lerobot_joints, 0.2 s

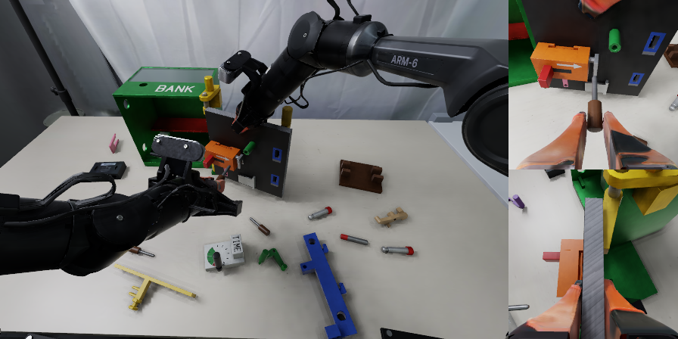R joints 28 115 -100 27 53 -46, 409 18 205, 27 54 -80, 90 -44 1, 16. L joints -49 82 -32 -73 -26 46, 276 62 158, 77 -33 -54, -37 -93 5, 13. Camera -14 -12 481, 72 0 -70, 0 -100 0
{"right_j1.pos": 28.0, "right_j2.pos": 114.9, "right_j3.pos": -99.7, "right_j4.pos": 26.6, "right_j5.pos": 53.3, "right_j6.pos": -46.2, "right_grip.pos": 16, "left_j1.pos": -49.1, "left_j2.pos": 82.5, "left_j3.pos": -31.7, "left_j4.pos": -73.0, "left_j5.pos": -25.6, "left_j6.pos": 46.4, "left_grip.pos": 13}

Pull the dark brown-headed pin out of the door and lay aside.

{"right_j1.pos": 28.3, "right_j2.pos": 115.0, "right_j3.pos": -99.8, "right_j4.pos": 26.7, "right_j5.pos": 53.1, "right_j6.pos": -46.1, "right_grip.pos": 0, "left_j1.pos": -49.7, "left_j2.pos": 84.2, "left_j3.pos": -28.2, "left_j4.pos": -76.2, "left_j5.pos": -32.4, "left_j6.pos": 36.8, "left_grip.pos": 0}
